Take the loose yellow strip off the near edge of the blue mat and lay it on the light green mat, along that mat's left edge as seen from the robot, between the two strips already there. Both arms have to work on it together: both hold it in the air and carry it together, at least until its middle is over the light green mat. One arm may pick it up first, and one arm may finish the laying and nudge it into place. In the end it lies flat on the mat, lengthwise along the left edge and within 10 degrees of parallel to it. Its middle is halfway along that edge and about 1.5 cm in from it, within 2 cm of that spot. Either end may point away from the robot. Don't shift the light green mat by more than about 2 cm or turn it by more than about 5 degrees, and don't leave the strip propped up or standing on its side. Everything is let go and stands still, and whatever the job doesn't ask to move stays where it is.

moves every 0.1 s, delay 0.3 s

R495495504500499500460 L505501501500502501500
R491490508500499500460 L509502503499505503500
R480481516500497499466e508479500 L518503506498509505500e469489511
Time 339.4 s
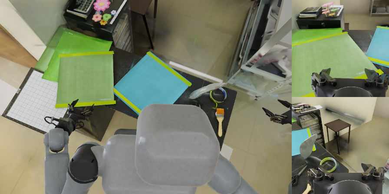C572 R651740323465560572590499544090e621716199 L423772336520557579596505472089e418734191

R473476521499496499485e511472501 L524503507498512507500e459486517
R461478525497495499495 L531506507497516509500
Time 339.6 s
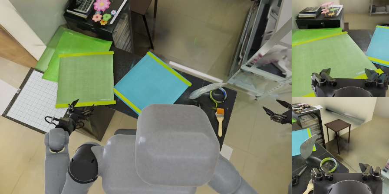C572 R649738324465560572590499544060e622715199 L424773337521558578595507469089e415734192

R453476531498495499500 L534507508496518510500
R446477533500494498500e515481514 L535506509496519511500
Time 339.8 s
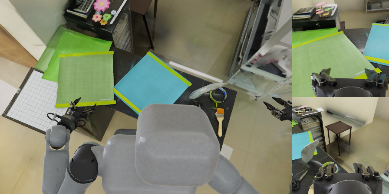C572 R644733328464560571589499546046e624711200 L429773339525560576592511461089e407732196

R444479533500493498500e516478516 L535506507496520511500e447480552
R442489529498494498500 L534506506497520511500e448474558
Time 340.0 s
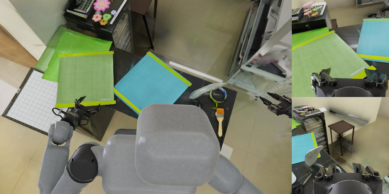C572 R636729334462562569588500548045e627708202 L435775340529565571585517450089e398730203

R441490530499494499500 L530508505496519511500
R438495526499494499500 L528509504496518511500
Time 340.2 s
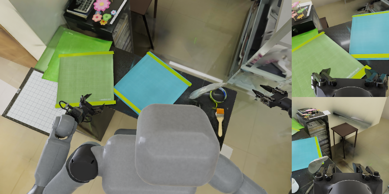C572 R625724340460561568586499551045e630704205 L442776342533569564575521438089e387726213

R439501524497494498500e515456522 L526508505496519511500
R436507521497494498500e515461527 L525509503496519512500
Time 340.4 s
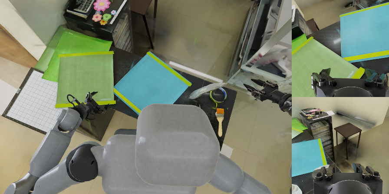C572 R614721347458561567584499554045e633699209 L449778343536573558564525428089e378721225

R436511520497494499500 L521509504497518512500
R434515516497493499500 L518510502497519510500e497486554
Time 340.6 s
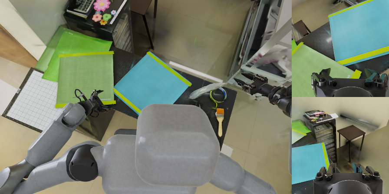C572 R602720352457562566583499556045e636692213 L455779344538577550552527419089e370712241

R459511508498495499500 L512507502497512508500e500488539
R458513506498495500500 L513507503498516509500e502490545
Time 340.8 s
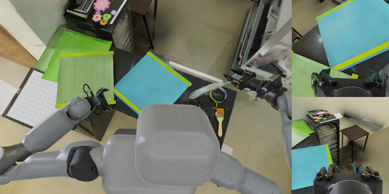C572 R591721357455563564581499558045e639686219 L460780344538581545540529413089e366705254

R475507506e505493517 L508506502497511510500e502481541
R458515502499495500500 L511507503497516511460e506474555
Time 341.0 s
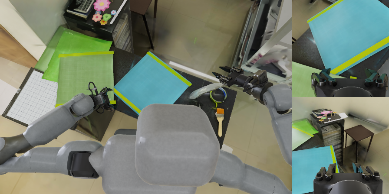C572 R580724359453564561579499562045e641684224 L463782344539583541532529410089e366703262

R475511503 L508506502497511511460e508458557
R457516501499495500500 L510508502497515514460e517443575
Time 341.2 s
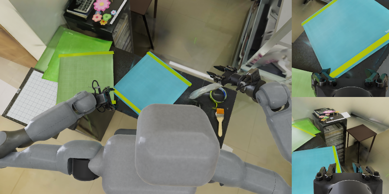C572 R574725360452564560578500563045e642683228 L465782344539584537525529408089e366702268

R452524502499496499500 L508510502497520518468e525439582
R437534494498494500500 L504512503497524521480e534440585
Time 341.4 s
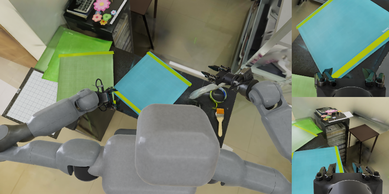C572 R569728361451564559577499564045e643683232 L468783344540586533518528406060e367699275

R441540488498494500500 L500512504497525522490e539445577
R445543483498493501500 L502509505498521518500
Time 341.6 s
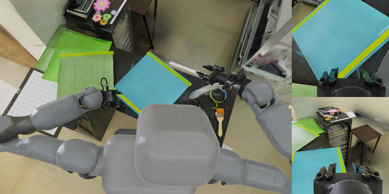C572 R562731363452565559576498565045e644685239 L473784343539588528508527404038e371692287

R452548476497494500500 L509510499497518513500
R458550472497495500500 L512509497497518511500
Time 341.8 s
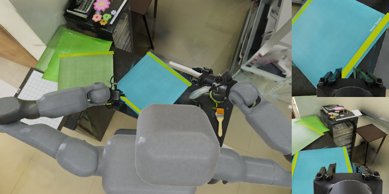C572 R551739362451565557574498567045e645687246 L474787343528594519486524404029e377684302

R463552466497495500500 L510509497496519511500
R469554463497495500500 L509509496496519511500e547476536
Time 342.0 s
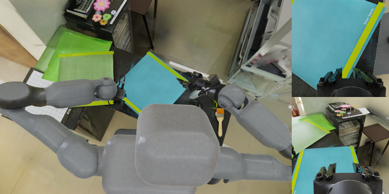C572 R542747358449566555572498569045e646690252 L476789343521597514471520406029e385678312

R476548464497496500500 L506508497498516510500e544477530
R482542466497497500500 L504507497498513509500
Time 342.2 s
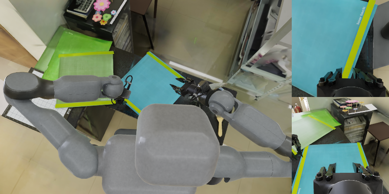C572 R535757353448566554570498571045e646692256 L478790341516598508457514411029e393674320

R488532473498497501500 L502506497498510507500
R491526477498498501500 L502505499499508506500
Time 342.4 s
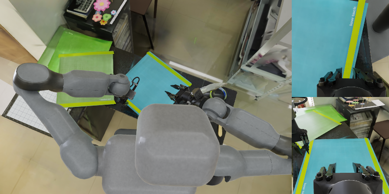C572 R531766347446567552568498573045e645694258 L480792340509599505445509417029e402670326

R496518485 L501503499499506504500e521489508
R497513489 L501502499499504502500e517488506
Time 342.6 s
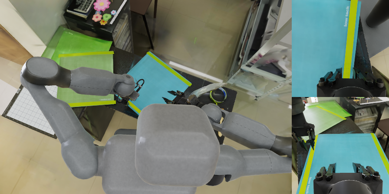C572 R528772342445567550567499575045e645695259 L481793339505600502439505421029e408668330

R498506494 L499501502
R498502497
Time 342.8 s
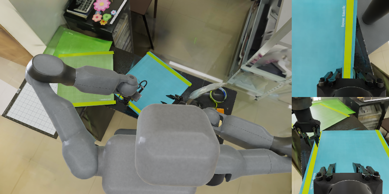C572 R527776339445567549566500575045e645696259 L481794338502600501435502424029e412666332

hold
hold
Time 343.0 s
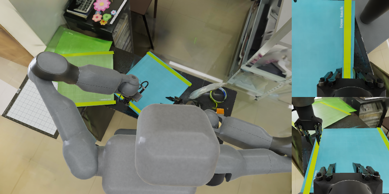C572 R527778337445567549566500575045e645696259 L481794339501600501434501425029e414665332

hold
hold
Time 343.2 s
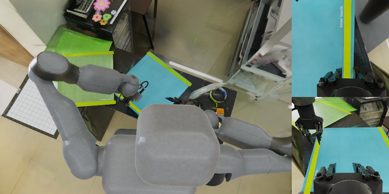C572 R527778337445567549566500575045e645696259 L481794339501600501434501425029e414665332

L500502500
L500505500
L500507500
L499507500500501501500e511496504
L500505500e512492503
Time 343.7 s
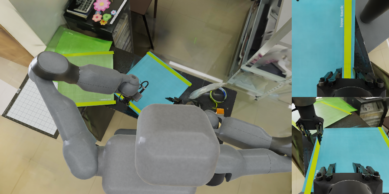C572 R527778337445567549566500575045e645697259 L481795339501600501434501425029e414665333

L499505501
L499506501
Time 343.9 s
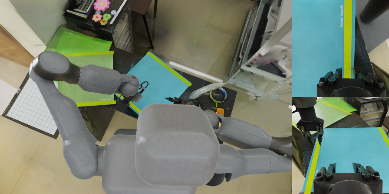C572 R527778337445567549566500575045e645697259 L481797339501600501434501425029e416665333

L499507500
L500505499e509495502
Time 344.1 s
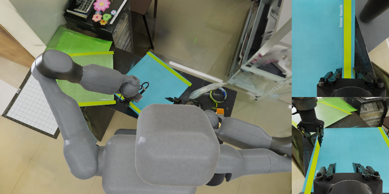C572 R527778337445567549566500575045e645697259 L481797339500600501433501425029e418664334

L500504499e511492502
L499503500
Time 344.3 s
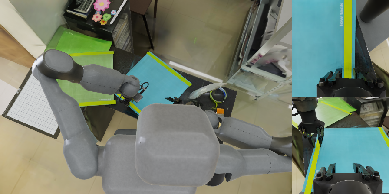C572 R527778337445567549566500575045e645697259 L481798339500600501434501425029e418664334

L498504500
L500500500
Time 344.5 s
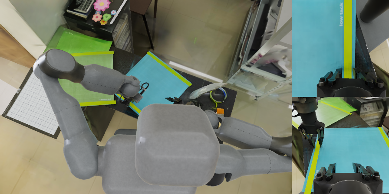C572 R527778337445567549566500575045e645697259 L482799339500600501433501425029e420663335

hold
L500499500
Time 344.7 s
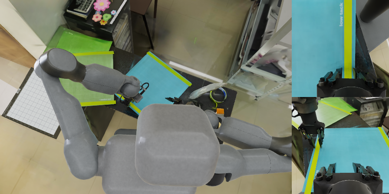C572 R527778337445567549566500575045e645697259 L482799339500600501433501425029e421663335

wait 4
L500502499
L500504500
L499504500500500500484
L499503500500500500484e504498501
L499503500500500500489e504498501
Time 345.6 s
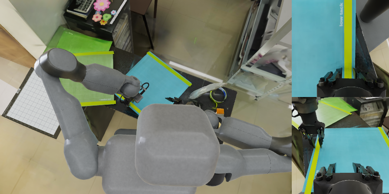C572 R527778337445567549566500575045e645697259 L482799339500600501433501426029e421663335

L500502501500500500495
L500502501500500500495
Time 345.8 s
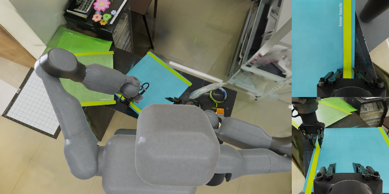C572 R527778337445567549566500575045e645697259 L482799339500600501434501425018e422662335

L500502501500500500495
L500502501500500500505
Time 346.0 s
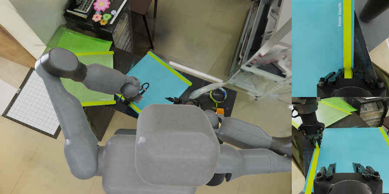C572 R527778337445567549566500575045e645697259 L482799339500600501433501425018e422662335

L499502501
L499502500
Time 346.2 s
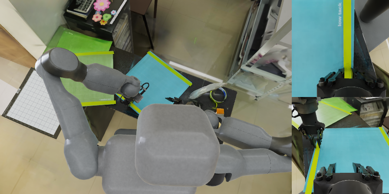C572 R527778337445567549566500575045e645697259 L482799339500600501433500425018e422662335

L499502500
L499502501
L499502501
L499502500
L499502500
L499499500500500499500
L500497500499500498500
L504497498
L508499495e510495502
L514499492e516495504
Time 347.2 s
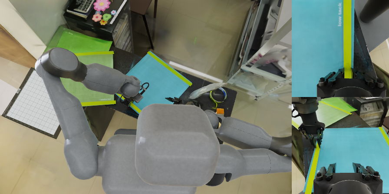C572 R527778337445567549566500575045e645697259 L482799339501600500433501425018e422662335

L515498491
L514492494
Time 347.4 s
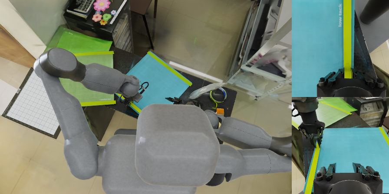C572 R527778337445567549566500575045e645697259 L483799338502600500434501425018e423661335

L514486496
L509480510
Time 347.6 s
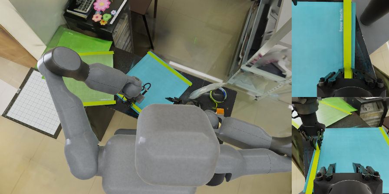C572 R527778337445567549566500575045e645697259 L486798337501600500434501425018e426660336

L506476521501500500500e506479493
L503477538e504480493
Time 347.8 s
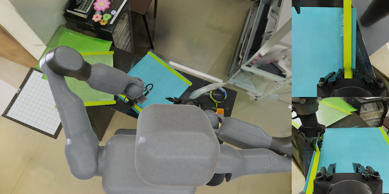C572 R527778337445567549566500575045e645697259 L488796336501600500434501425018e427659336

L500480547
L497485553
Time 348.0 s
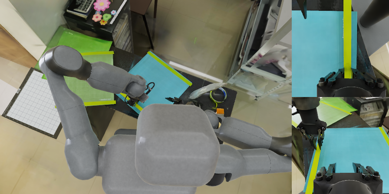C572 R527778337445567549566500575045e645697259 L490791339502600499434501425018e428656335

L498488555502499500500
L498493547e497511504
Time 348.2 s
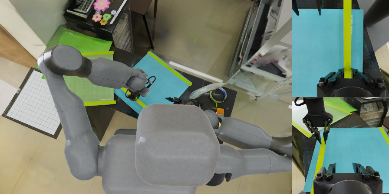C572 R527778337445567549566500575045e645697259 L490787347501600499433500425018e428653334

L498496538e495515505
L501499523
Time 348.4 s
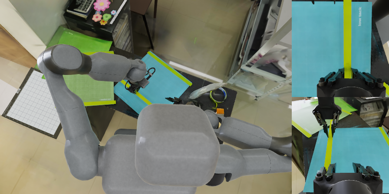C572 R527778337445567549566500575045e645697259 L489785358502600500433501425018e429652334

L501499517
L501499507
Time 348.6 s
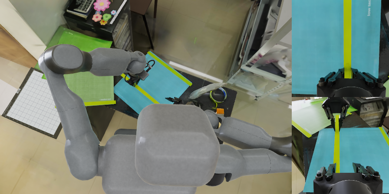C572 R527778337445567549566500575045e645697259 L489784365501600501434501425018e429654334

L501500502
hold
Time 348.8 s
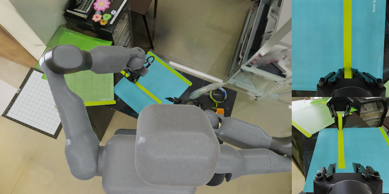C572 R527778337445567549566500575045e645697259 L488784369501600501434502425018e428656335

hold
hold
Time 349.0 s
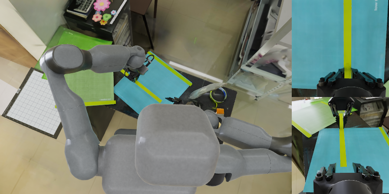C572 R527778337445567549566500575045e645697259 L488784369501600501434502425018e428656335

hold
R497505503
R493510506
R489516509499499499484
R486520510499499499484
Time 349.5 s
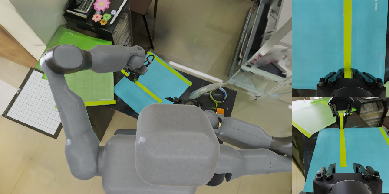C572 R526778338444567549566500575045e645698260 L489784369501600501434502425018e428656335

R486517510500500500489
R488515507 Le495506501
